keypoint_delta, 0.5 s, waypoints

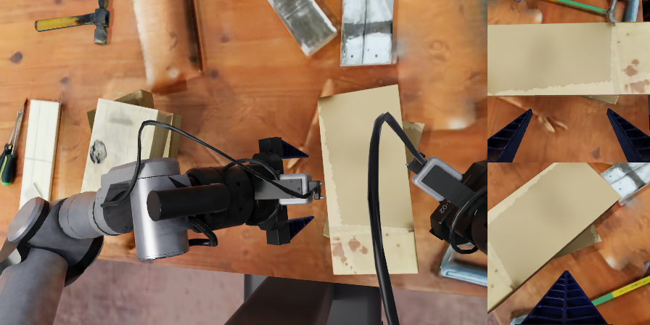R 100 680 -24, -41 87 29, 58 0 81, 0. L -100 680 -37, 58 81 5, 9 0 -100, 103. Camera 804, -30 95 1, 95 30 0

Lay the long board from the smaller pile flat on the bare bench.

R496510500500501500500501500 L503511501500500499500500499
